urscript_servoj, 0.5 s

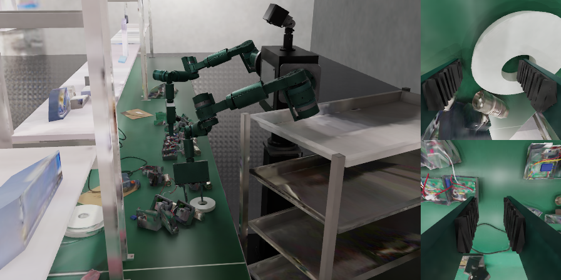R joints -30 56 35 -81 62 102 -130, 465 -300 183, 0 -4 -100, -4 100 -4, 26. L joints -155 -95 14 54 103 84 13, 377 173 31, -7 29 -95, -99 5 9, 61. Camera 473 1775 891, -10 -93 -34, -99 10 0
servoj([-0.5204, 0.9783, 0.6055, -1.4127, 1.0850, 1.7846, -2.2713]) # right
rq_move(171) # right
servoj([-2.7120, -1.6594, 0.2459, 0.9484, 1.7977, 1.4606, 0.2310]) # left
rq_move(60) # left

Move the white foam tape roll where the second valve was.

rq_move(174) # right
servoj([-2.6809, -1.6505, 0.2063, 0.9453, 1.8499, 1.4727, 0.2388]) # left
rq_move(123) # left
